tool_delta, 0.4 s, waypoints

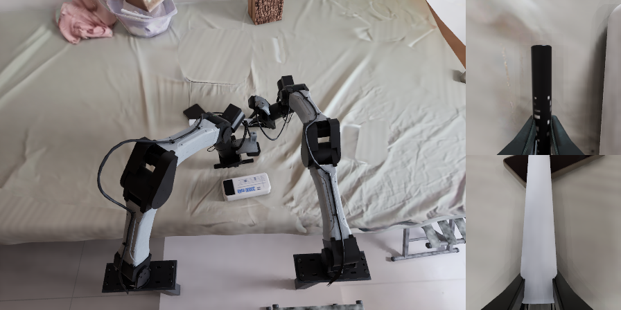R 44 876 646, -84 55 -4, -5 -1 100, 20. L -12 855 462, 27 96 3, 18 -2 -98, 13. Camera 889, -2 87 50, 100 3 0

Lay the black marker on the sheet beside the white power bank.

R496533488476500519480 L518501484508504500487
